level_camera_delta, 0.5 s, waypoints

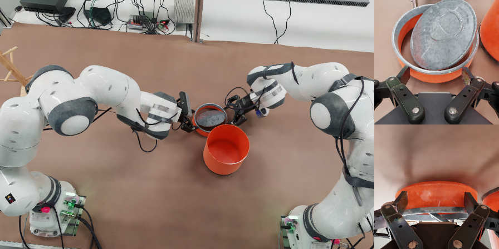R 217 1099 590, -69 71 -15, 18 -3 -98, 84. L 67 1087 563, 71 70 10, 16 -2 -99, 84. Camera 1124, 2 90 45, 100 -2 0

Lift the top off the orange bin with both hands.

R530490510503504501500 L480510510502500502500
